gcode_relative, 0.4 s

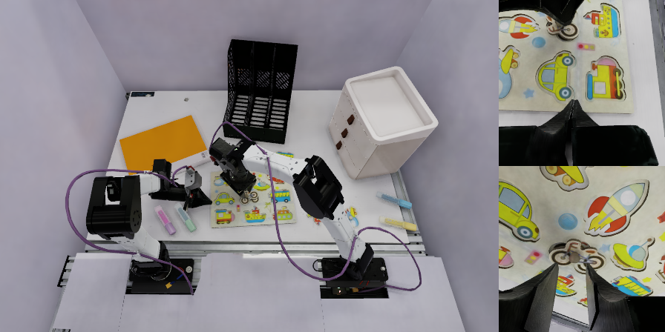R 261 44 39, 9 10 -99, 71 -71 0, 29. L 224 165 42, 5 -94 -34, -98 -10 15, 0. Camera -169 9 957, 51 2 -86, 0 -100 -2

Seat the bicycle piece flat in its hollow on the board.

T1 G91 G1 X-0.5 Y0.6 Z-4.6 A0.0 B0.0 C0.0 S28.9
T2 G91 G1 X-1.1 Y1.0 Z-17.2
